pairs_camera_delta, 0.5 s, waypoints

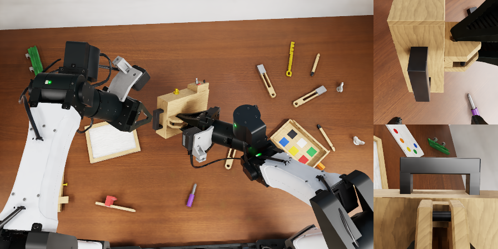R -14 -10 784, -90 -27 35, 8 -88 -47, 23. L -103 -22 711, 56 14 81, 73 38 -57, 39. Camera 896, 0 -37 -93

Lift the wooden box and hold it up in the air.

R: position x=+4 y=+11 z=-7 rotation rx=+2.2 ry=-1.4 rz=-2.1 grip=-23 | L: position x=+0 y=+0 z=+0 rotation rx=-0.1 ry=+0.0 rz=-0.1 grip=+1
